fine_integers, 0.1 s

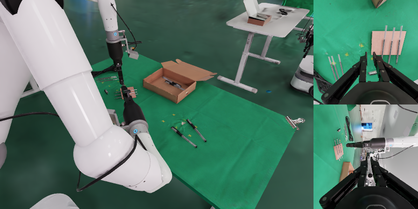R 294 -53 173, 50 87 0, 0 0 100, 8. L 445 161 46, 4 -3 -100, -55 -83 1, 16. Camera -136 -627 663, 58 52 -63, 67 -74 0
29436,-5274,17257,5108,19289,19272,803,44495,16097,4585,29872,-8988,774,1629

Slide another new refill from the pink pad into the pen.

29432,-5271,17259,5095,19301,19278,0,44335,15642,4377,29874,-9013,695,1700
